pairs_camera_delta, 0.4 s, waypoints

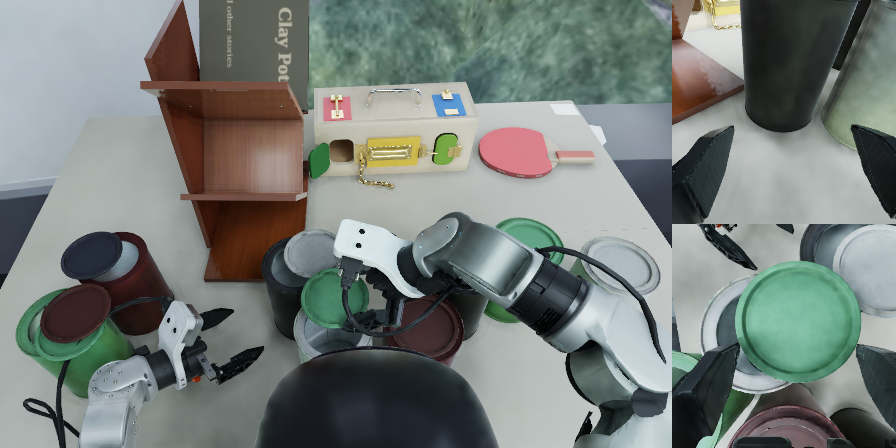R 25 94 587, -59 41 69, 22 -74 63, 79. L -135 154 666, 77 -29 56, 62 50 -60, 81. Camera 674, -3 -65 -76

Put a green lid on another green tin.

R: position x=+0 y=+0 z=-3 rotation rx=-0.6 ry=-0.5 rz=+0.5 grip=-4 | L: position x=+0 y=+0 z=+0
